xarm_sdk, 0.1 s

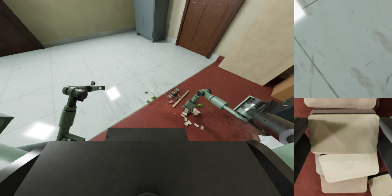R 596 -485 43, 0 0 -100, -63 -78 0, 46. L 675 456 367, 74 1 -67, -2 -100 -3, 75. Base. Camera 104 2 941, 61 0 -79, 0 -100 1
right.set_servo_cartesian([596.4, -484.8, 42.7, 179.8, -0.1, -38.7])
right.set_gripper_position(521)
left.set_servo_cartesian([674.8, 456.1, 366.5, -177.7, -47.9, -2.6])
left.set_gripper_position(850)
base.move(0.0, 0.0, 0.0)

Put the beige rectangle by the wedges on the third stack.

right.set_servo_cartesian([597.3, -486.0, 40.2, 179.7, -0.1, -38.8])
right.set_gripper_position(450)
left.set_servo_cartesian([674.8, 456.3, 366.5, -177.7, -47.9, -2.6])
